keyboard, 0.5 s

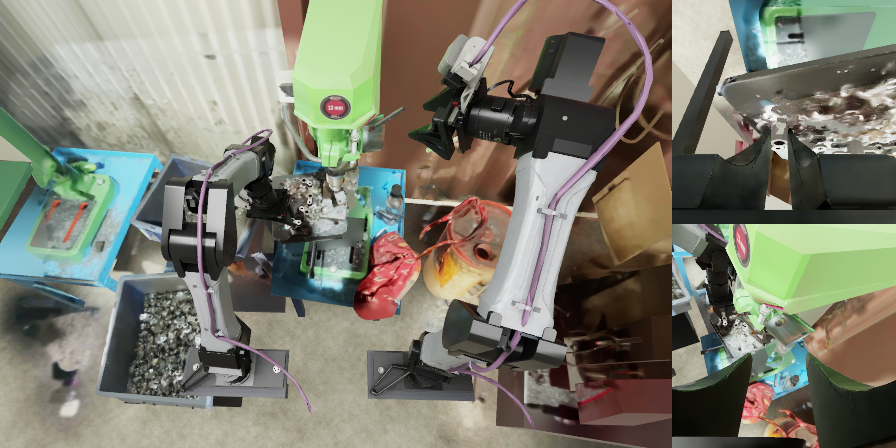R 136 409 410, -78 30 55, 47 -30 83, 52. L -124 804 446, 13 99 -4, 15 2 99, 15. Camera 831, 0 88 48, 100 0 0

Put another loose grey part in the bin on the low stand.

L> a32 r58 w4 i7 q2 j1 x7
